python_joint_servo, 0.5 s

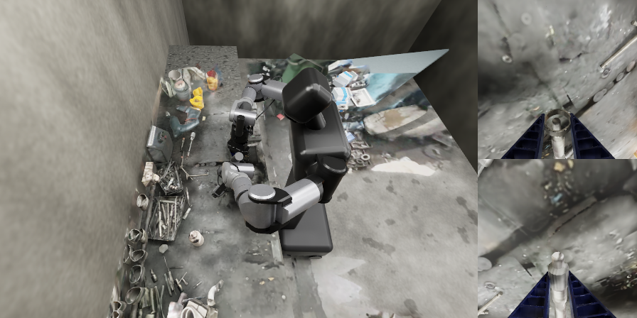R joints -69 -54 53 -123 -76 88 109, 320 -72 74, 7 13 -99, -88 48 0, 20. L joints 72 157 74 -119 81 34 -56, 377 34 72, 26 -36 -90, 80 -44 41, 30. Camera 292 610 1080, 1 -57 -82, -100 -3 0
right.servo_j([-1.206, -0.938, 0.920, -2.139, -1.324, 1.529, 1.908])
right.gripper.move(0.020)
left.servo_j([1.256, 2.744, 1.295, -2.072, 1.407, 0.597, -0.970])
left.gripper.move(0.030)

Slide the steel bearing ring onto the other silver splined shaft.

right.servo_j([-1.085, -1.035, 0.956, -2.128, -1.292, 1.423, 1.633])
right.gripper.move(0.000)
left.servo_j([1.330, 2.692, 1.283, -2.029, 1.405, 0.414, -0.688])
left.gripper.move(0.000)
